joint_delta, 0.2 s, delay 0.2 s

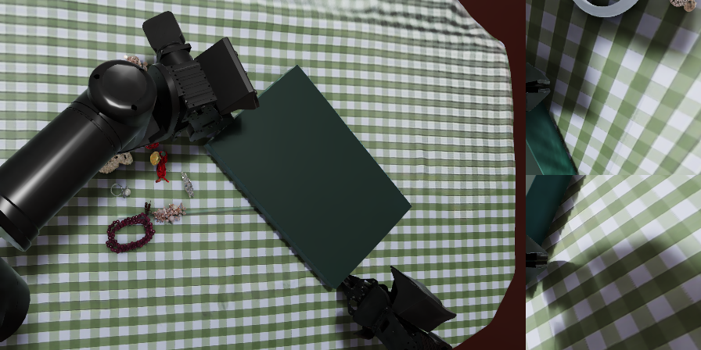R joints 63 -25 14 -144 -130 -47 -35, 130 -234 28, 37 11 -92, -80 53 -26, 0. L joints -42 25 -69 -71 149 26 64, 412 18 25, -10 -36 -93, 43 -85 28, 0. Camera 300 204 867, 3 -31 -95, 0 -95 31

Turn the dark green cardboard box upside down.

R542487462488466544522500 L489492498535515537495500
